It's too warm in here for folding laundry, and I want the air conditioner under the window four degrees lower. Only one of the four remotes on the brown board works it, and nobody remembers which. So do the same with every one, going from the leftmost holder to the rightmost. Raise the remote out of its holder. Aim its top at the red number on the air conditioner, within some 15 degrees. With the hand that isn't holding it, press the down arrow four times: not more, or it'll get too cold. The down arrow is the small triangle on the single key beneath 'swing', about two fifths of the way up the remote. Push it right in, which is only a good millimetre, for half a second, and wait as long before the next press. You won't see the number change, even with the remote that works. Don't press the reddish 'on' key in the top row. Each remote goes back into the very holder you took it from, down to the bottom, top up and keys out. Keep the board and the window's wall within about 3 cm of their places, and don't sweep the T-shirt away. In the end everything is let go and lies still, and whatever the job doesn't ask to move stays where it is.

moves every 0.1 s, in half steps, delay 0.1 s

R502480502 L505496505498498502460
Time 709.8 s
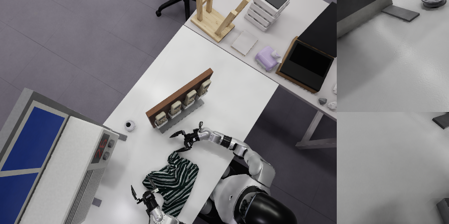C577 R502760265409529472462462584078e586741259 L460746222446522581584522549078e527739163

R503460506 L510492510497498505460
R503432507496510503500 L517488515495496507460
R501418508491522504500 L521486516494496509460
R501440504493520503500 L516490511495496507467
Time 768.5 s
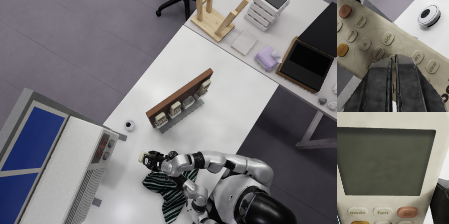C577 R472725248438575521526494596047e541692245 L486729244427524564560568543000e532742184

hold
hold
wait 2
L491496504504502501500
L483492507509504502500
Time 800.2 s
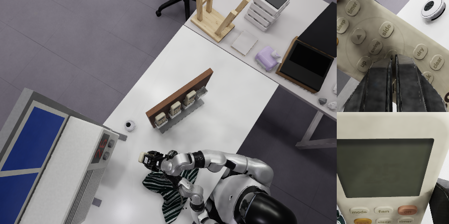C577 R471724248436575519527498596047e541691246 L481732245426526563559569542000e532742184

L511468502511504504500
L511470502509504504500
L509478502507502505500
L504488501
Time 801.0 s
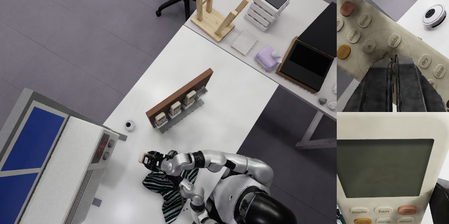C577 R471725247436575519526498596047e541691246 L482729245427523564559567544000e532742184

L500494500
hold
hold
hold
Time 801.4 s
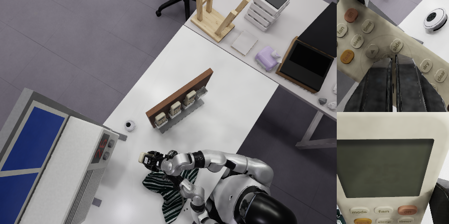C577 R471725247436575519527498596047e542692246 L482728245427521565559568544000e532742184

hold
R509486525505504505490 L506492489500502500500
R520472551510510512490 L514482479500506500500
R516474542508506511490 L515486481500506500500
R524466530510504512490 L510494486
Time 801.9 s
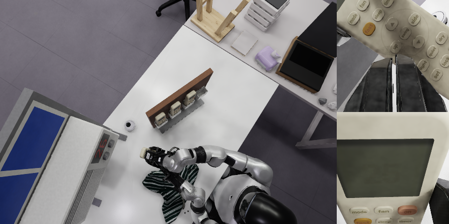C577 R473723254435572524531496595047e543695252 L483726243428520566559568543000e532742183

R533464534511506514490 L504500489500502500500
R545456553514508518490 L504500489
R531462533511504514490 L502500491
R533462533511504516490 L499500496
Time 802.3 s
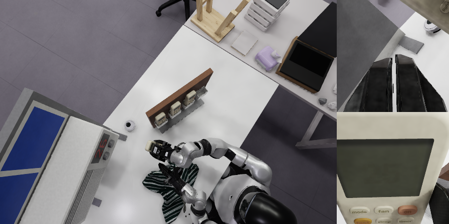C577 R478717261431564533536491593047e547701259 L485725242429520567560568543000e532742181

R538466542512506518490e521538525 L495504497
R548460560515508524490e528542531 L493506497
R532464541510504519490 L495506497
R536462548512508520490 L496508499500500498540
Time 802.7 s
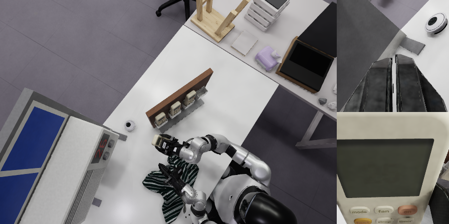C577 R485711269425553539539488591047e551707265 L484725241429519567559568543000e532742181

R542466549512508520490 L494510501498500498540
R552464561515510524490 L492510501498500498540
R536470540511506516490 L494510501498500498540
R540474537509508517490 L494508501500500498535
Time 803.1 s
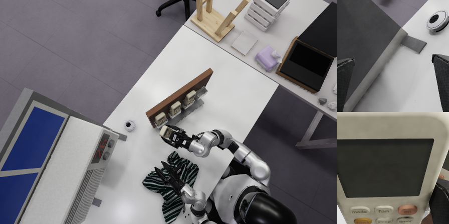C577 R491706277422542546545486588047e556710270 L484725241428519567559568543050e532743180

R549474542509510517490 L494508501498498498521
R563470555512512520490 L494510499498498498506
R544476537509508517490e544508526 L496508499
R545482536507510515490e550508525 L498508498
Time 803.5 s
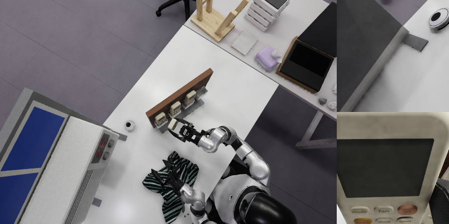C577 R499701284421531553550485585047e563712274 L483726241427519566558569544077e532743180

R552488541505512513490 L498510498497500496500
R567490551507514513490 L495510497
R548488538504510511490 L495508497
R550488539502512512490 L495508495
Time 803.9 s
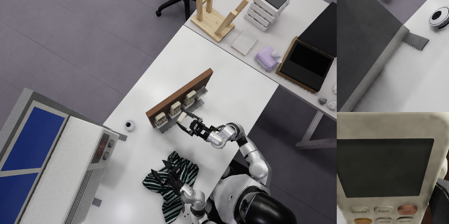C577 R508699291422523559557485581047e572714278 L482726240427519566558569544077e532743180

R558494546500514510490 L497510494497500496500
R573496562500520510490 L497510493
R551492543500514508490 L499508494
R549492546499514506490 L499508492497500496500
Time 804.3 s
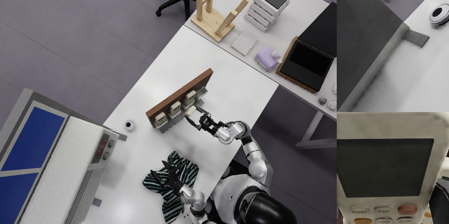C577 R517699298425519564562487577047e580716279 L482727239427520565558569544077e532743180

R557496554496516503490 L499508492
R570500568494520503490 L498508490
R550498552494516503490 L499508492497500496500
R545496555492516501490 L499506494
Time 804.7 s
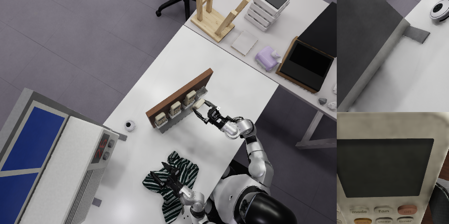C577 R526698306430518569569491572047e587716280 L482728238427521565558569543077e532743178

R547494566489520498490 L499508492
R558496583485522497490 L498508490497500496500
R544502563487518496490e527478505 L499508492
R539500566485518497490 L499508492
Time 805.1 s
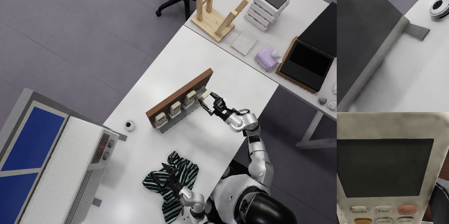C577 R532696315435522573574494567047e590713280 L482728237427522564559569543077e532743178

R534502573481518497490 L498510490
R532506575481520495490 L498510490
R516518562487514494490 L499506492498500498500
R499526547493508495490 L499506492
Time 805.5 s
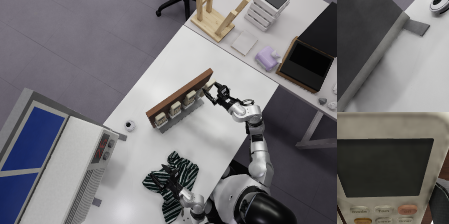C577 R536695325442529576579499561047e592708281 L481729236426523564559569543077e533743176

R496528533497506496490 L499506494
R500526522 L500506498
R505526513 L500504500
R508528509 L500504500
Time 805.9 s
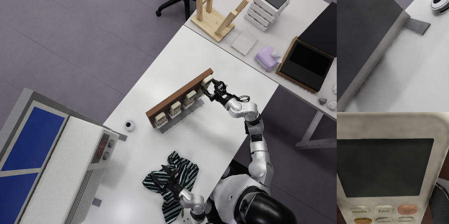C577 R535699329443531576580499560047e591708281 L481729235426523564558569543077e533743176

R507532507 L500504500
R507536507
R510536508
R509532506
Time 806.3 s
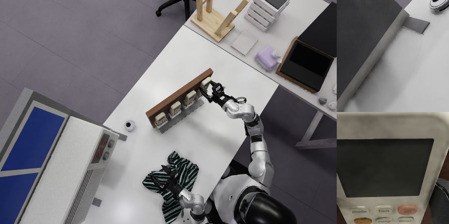C577 R535706330444532577581498559047e593713280 L481730235427524564559569542077e533743176

R507530505
R505522505
R505514505
R505514505
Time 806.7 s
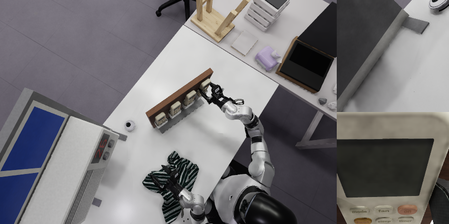C577 R535711330444532577581499559047e594716279 L481729235427524564559569542077e533743176

R507516503
R507520503
R507518503
R505512503
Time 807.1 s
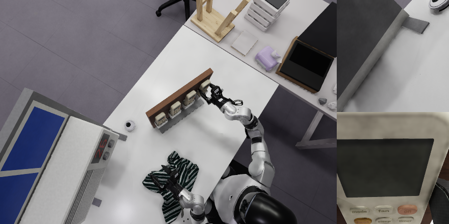C577 R535713330444532577581499559047e595717279 L481729235427524564559569542077e532743176

R505506503
R505504503
R507504503
R507504503
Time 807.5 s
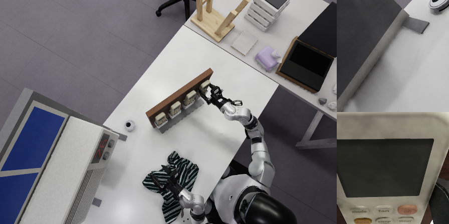C577 R535714330444532577581499559047e595718278 L481729235427524564559569542077e532743176

R505502503
R505498503
R505500503
R505500503
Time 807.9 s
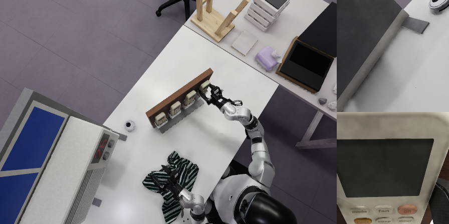C577 R536714330444532577581499559047e595718278 L481729235427524564559569542077e532743176

R503500504
hold
hold
hold
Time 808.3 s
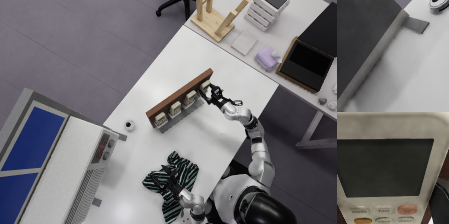C577 R536714330444532577581499559047e596718278 L481729235427524564559569542077e532743176

R500500500500500500523
R500500500500500500523
R500500500500500500520
hold
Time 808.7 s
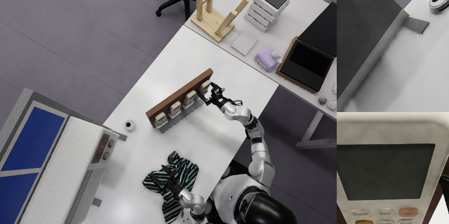C577 R536714330444531577581499559068e596718278 L481729235427524564559569542077e532743176

hold
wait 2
R515500481
R529500462
R535502449505498505500
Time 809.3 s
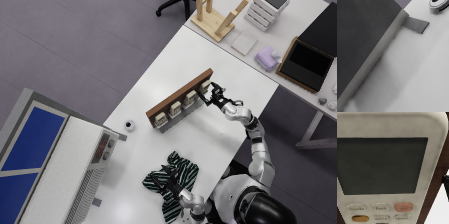C577 R538714329445532578581498558068e597719277 L481729235427524564559569542077e532743176

R530502452508496509500
R525500461510496510500
R519494470508498511500
R516496477506498509500
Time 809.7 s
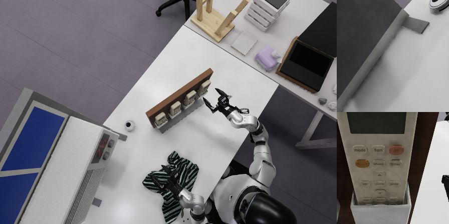C577 R543716322444527578581498559068e603724273 L481729235427524564559569542077e532743176

R513498481505498507500
R514502485505498505500
R512502486505500505500
R512504488505500505500
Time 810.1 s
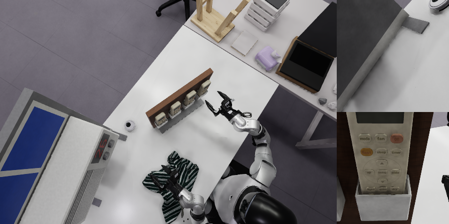C577 R546715319442522578580499560068e606727270 L481729235427524564559569542077e532743176

R512504486503500506500
R510504490
R505502493
R504504497
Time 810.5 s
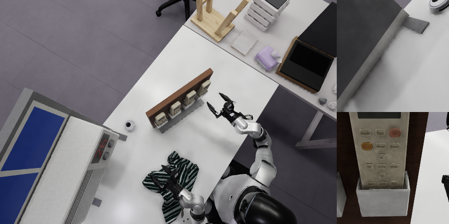C577 R547715317441519579580500560068e608729268 L481729235427524564559569542077e532743176

R502508498
R502508498
R502508498
R502506500
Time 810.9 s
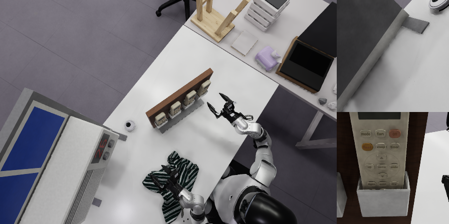C577 R547715316441519579580500560068e608729267 L481729235427524564559569542077e532743176

hold
hold
hold
hold
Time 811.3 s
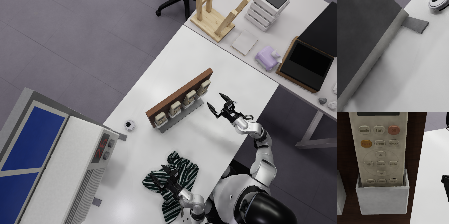C577 R548716316441519579580500560068e609729267 L481729235427524564559569542077e532743176

hold
hold
hold
hold
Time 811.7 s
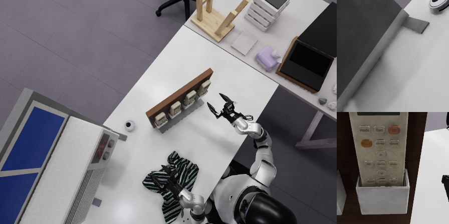C577 R548716316441519579580500560068e609729267 L481729235427524564559569542077e532743176

hold
hold
hold
hold
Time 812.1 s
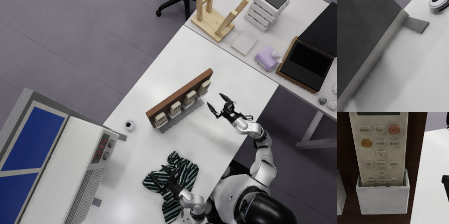C577 R548716316441519579580500560068e609729267 L481729235427524564559569542077e532743176

hold
hold
hold
hold
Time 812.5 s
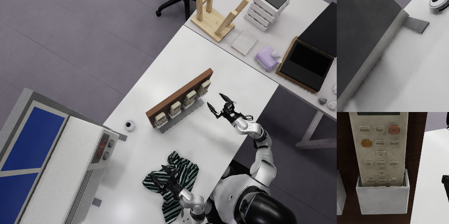C577 R548716316441519579580500560068e609729267 L481729235427524564559569542077e532743176

done
